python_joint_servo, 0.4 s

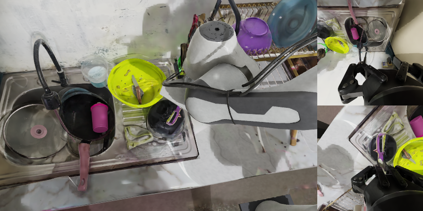R joints 3 1 28 -138 -1 140 73, 430 -125 162, 3 2 -100, 68 73 4, 17. L joints 1 -64 9 -161 2 127 5, 350 434 400, 49 -3 -87, 1 100 -3, 87. Camera 127 58 794, 43 -14 -89, -17 -98 7
right.servo_j([0.054, 0.014, 0.485, -2.405, -0.020, 2.446, 1.279])
right.gripper.move(0.017)
left.servo_j([0.024, -1.111, 0.149, -2.813, 0.037, 2.217, 0.093])
left.gripper.move(0.087)

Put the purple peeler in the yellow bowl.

right.servo_j([0.184, 0.517, 0.448, -1.764, -0.258, 2.211, 1.302])
right.gripper.move(0.000)
